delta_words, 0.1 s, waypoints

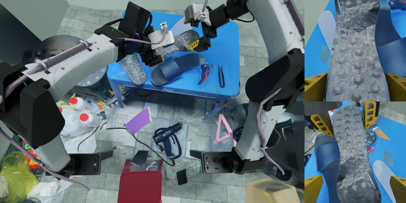R 141 433 388, -68 73 5, -14 -20 97, 93. L 25 483 363, 56 72 42, 28 31 -91, 77. Camera 609, 0 96 28, 100 -1 0

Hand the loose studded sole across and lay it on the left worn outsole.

R right 10 up 15 away 12 tipnear 4 cw 9 tipright 3 open 1 L left 18 down 1 near 9 tipnear 2 ccw 15 tipright 3 close 41
